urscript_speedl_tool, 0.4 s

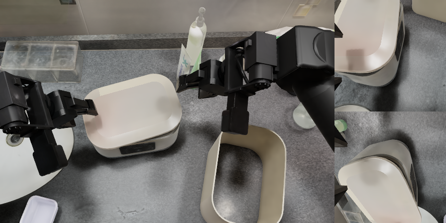R 82 641 333, -50 85 15, -86 -51 -2, 58. L -171 659 269, 37 89 27, -85 44 -28, 58. Camera 854, 4 92 39, 100 -4 0

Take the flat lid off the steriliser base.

speedl(in_tool([-0.010, 0.033, 0.071, 0.06, 0.17, -0.60]), a=5) # right
rq_move(119) # right
speedl(in_tool([-0.001, 0.003, -0.002, 0.00, 0.00, -0.02]), a=5) # left
rq_move(117) # left
